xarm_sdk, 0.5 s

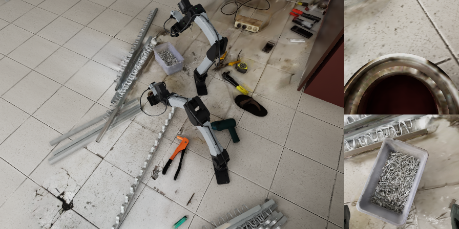R 152 -515 318, 40 -40 -82, -71 -71 -1, 97. L 344 -217 37, 41 -63 -66, -84 -55 0, 86. Camera 325 724 1282, -6 -53 -85, -99 11 0
right.set_servo_cartesian([152.4, -515.1, 318.0, -179.6, -34.5, -45.2])
right.set_gripper_position(842)
left.set_servo_cartesian([343.9, -216.5, 37.2, 180.0, -48.9, -56.8])
left.set_gripper_position(742)

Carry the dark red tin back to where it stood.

right.set_servo_cartesian([152.3, -515.0, 317.8, -179.5, -34.5, -45.2])
right.set_gripper_position(850)
left.set_servo_cartesian([344.2, -215.4, 36.1, 179.7, -48.9, -56.5])
left.set_gripper_position(556)
